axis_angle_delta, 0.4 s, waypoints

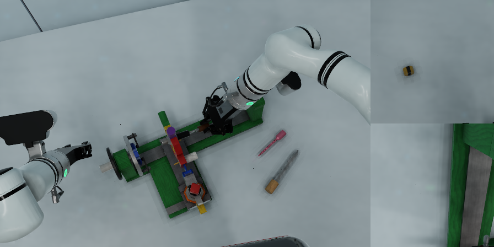R 363 -70 80, -5 44 -90, -99 -13 -1, 13. L 370 210 142, 38 -16 -91, -11 -99 12, 30. Camera 112 49 1063, 26 -7 -96, -26 -97 0

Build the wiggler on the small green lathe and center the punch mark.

right position: 0.0 0.0 0.0; gripper: 0.0
left position: 10.8 7.0 -10.0; rotation: 0.36 -0.36 0.86 19.9; gripper: 3.1
